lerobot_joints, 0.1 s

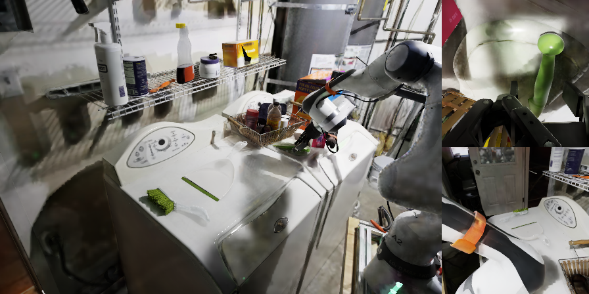R joints -82 34 28 -116 40 166 -102, 401 -549 27, 51 -12 -85, -2 99 -15, 51. Camera 255 665 673, 36 -79 -50, -90 -43 4
{"j1.pos": -82.1, "j2.pos": 33.7, "j3.pos": 27.6, "j4.pos": -115.9, "j5.pos": 40.1, "j6.pos": 165.9, "j7.pos": -101.6, "grip.pos": 60}

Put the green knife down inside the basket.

{"j1.pos": -82.1, "j2.pos": 33.7, "j3.pos": 27.7, "j4.pos": -116.0, "j5.pos": 40.0, "j6.pos": 166.1, "j7.pos": -101.6, "grip.pos": 12}
